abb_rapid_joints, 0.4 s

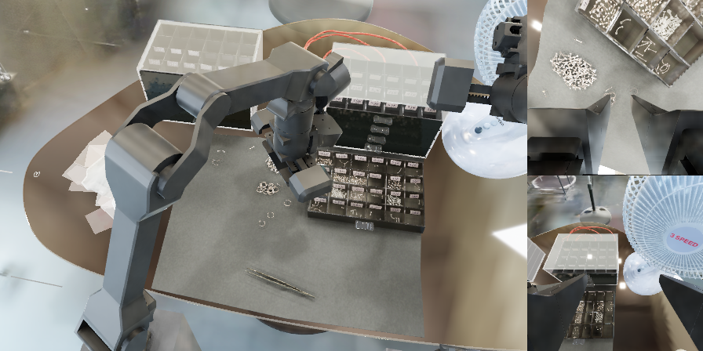R joints 0 70 74 -44 0 0, 356 -232 276, 77 -1 -64, -1 -100 0, 85. L joints -32 117 92 -67 0 23, 321 30 52, -3 2 -100, -82 -57 1, 23. Camera -119 -1 702, 55 9 -83, 16 -99 0
T_ROB_R: MoveAbsJ [-0.3,70.2,74.0,-43.5,-0.1,0.0], vmax, fine, tool0;
T_ROB_R: g_MoveTo 85.1;
T_ROB_L: MoveAbsJ [-32.0,117.2,92.1,-67.0,-0.1,23.1], vmax, fine, tool0;
T_ROB_L: g_MoveTo 23.2;

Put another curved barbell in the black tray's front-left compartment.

T_ROB_L: MoveAbsJ [-23.3,116.7,91.4,-66.4,-1.2,79.3], vmax, fine, tool0;
T_ROB_L: g_MoveTo 24.6;
